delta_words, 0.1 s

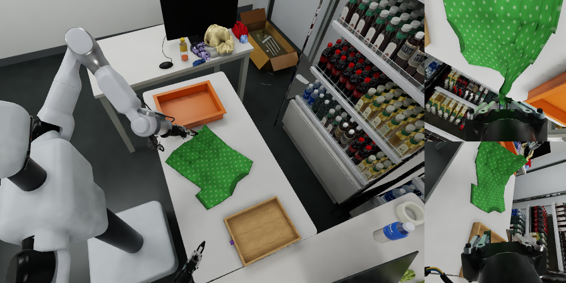R -38 911 145, 38 50 78, 37 -85 36, 33. L -76 910 640, 67 65 36, -68 33 66, 11. Camera 1131, 0 84 55, 100 0 0

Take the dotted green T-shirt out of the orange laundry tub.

R right 0 close 1 L left 27 down 49 away 23 ccw 3 tipleft 2 close 11
